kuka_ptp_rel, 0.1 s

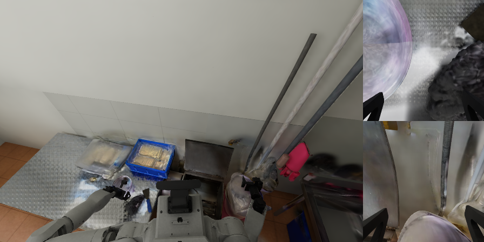R joints 27 -2 -43 128 -13 -31 28, 377 -514 303, 95 -13 -27, -14 -99 -1, 89. L joints -34 85 -7 -104 70 34 11, 378 477 92, 22 -25 -94, -40 -90 15, 89. Camera -94 -22 1424, 70 0 -71, -4 -100 -3

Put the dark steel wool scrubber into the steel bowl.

R: GRIP(90.0)
L: PTP_REL {A1 2.57, A2 -1.02, A3 -2.20, A4 -1.45, A5 -5.45, A6 1.17, A7 1.36}
L: GRIP(90.0)
